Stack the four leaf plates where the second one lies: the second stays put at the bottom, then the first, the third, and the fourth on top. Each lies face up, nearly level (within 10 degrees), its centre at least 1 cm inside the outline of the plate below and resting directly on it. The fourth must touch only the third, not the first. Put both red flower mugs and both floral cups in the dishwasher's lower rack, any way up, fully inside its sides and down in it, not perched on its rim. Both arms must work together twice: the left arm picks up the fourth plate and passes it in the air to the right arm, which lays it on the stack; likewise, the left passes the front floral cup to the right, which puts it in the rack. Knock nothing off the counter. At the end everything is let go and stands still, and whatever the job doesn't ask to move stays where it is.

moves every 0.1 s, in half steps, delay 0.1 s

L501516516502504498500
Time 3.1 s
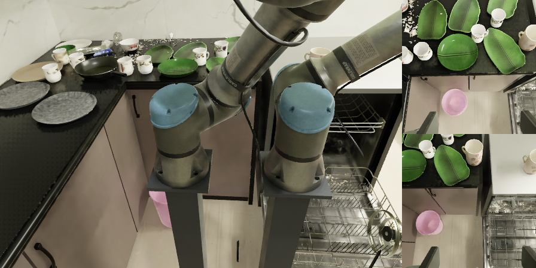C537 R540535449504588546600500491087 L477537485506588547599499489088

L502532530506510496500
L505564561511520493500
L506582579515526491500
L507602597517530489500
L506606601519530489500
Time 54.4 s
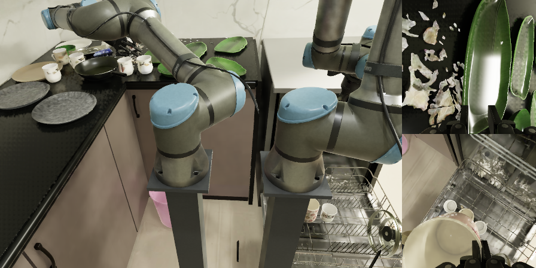C537 R625659467492598515586500550004 L420628588576564513564423505024

R581636490500480500496
R583636490500480500496
R583636490500482500496
R583636488500480500496
R581638488500480502496
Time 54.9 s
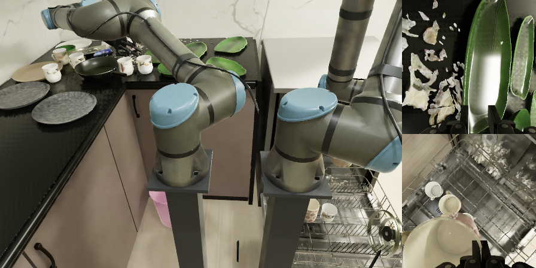C537 R644690464490599514578499563004 L420628588576564513564423505024

R581638488500480502496
R577640490500482500496
R571642489500484500496
R557648492500486500496
R545652493500490500496
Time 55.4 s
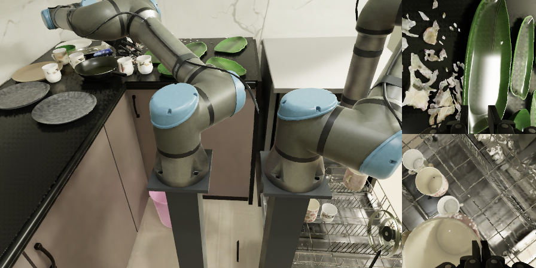C537 R662726462487598512568500574004 L420628588576564513564423505024

R522640496500494500496
R514624497
R504588498
R502562498
R500528498
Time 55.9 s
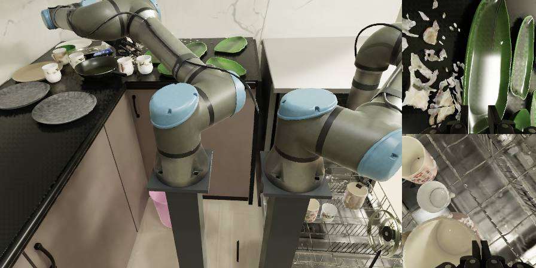C537 R664748461487598512566500575004 L420628588576564513564423505024

R500512500
hold
hold
R498510504500488500496
R495520508500476500496
R491556507500470500496
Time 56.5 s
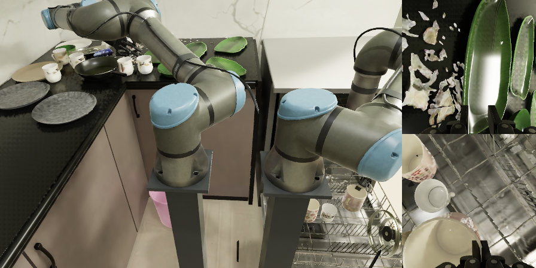C537 R664751462487598511561500579004 L420628588576564513564423505024

R491584507500474500496
R494598504498484500496
R498590502498494500496
R498566498
R498546498
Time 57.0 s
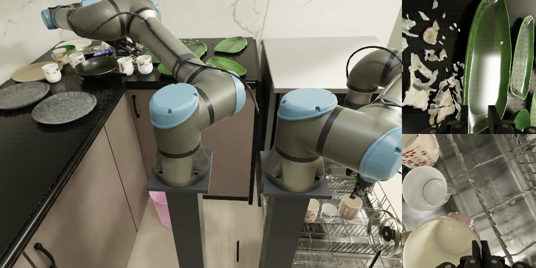C537 R663769463486599509552500585004 L420628588576564513564423505024

R498528500
R500526500
R500516500
R500508500
hold
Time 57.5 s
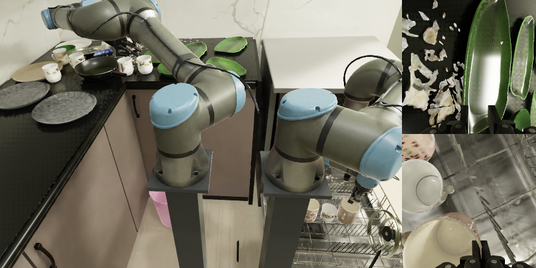C537 R663774463486599509552500585004 L420628588576564513564423505024

hold
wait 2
R500502500500500502522
R500500500500500502522
R500500500500500500522
R498500498500500500511
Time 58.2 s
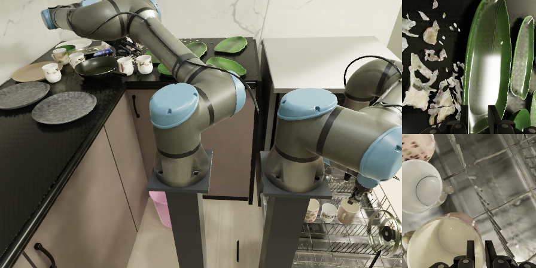C537 R663774463485598509552500585026 L420628588576564513564423505024

hold
hold
hold
hold
R504476498
R508452497
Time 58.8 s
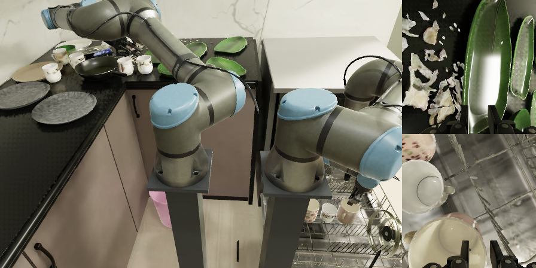C537 R663773463485598509552500585026 L420628588576564513564423505024

R498406496498502502500
R486380499496502504500
R456360503492506505500
R437360509489506507500
R423360512489510509500
